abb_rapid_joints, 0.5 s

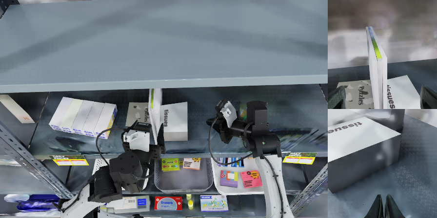R joints 8 74 96 -53 -47 -23, 298 -65 431, 48 80 -36, 86 -52 -1, 6. L joints -76 58 104 -47 -69 0, 186 127 573, 99 -14 0, -14 -99 0, 75. Camera -254 1 1240, 60 10 -79, 6 -99 -8
T_ROB_R: MoveAbsJ [7.8,74.5,96.0,-52.9,-46.8,-23.3], vmax, fine, tool0;
T_ROB_R: g_MoveTo 5.7;
T_ROB_L: MoveAbsJ [-76.5,58.2,104.4,-46.6,-68.6,-0.4], vmax, fine, tool0;
T_ROB_L: g_MoveTo 75.0;

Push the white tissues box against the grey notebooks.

Stop;
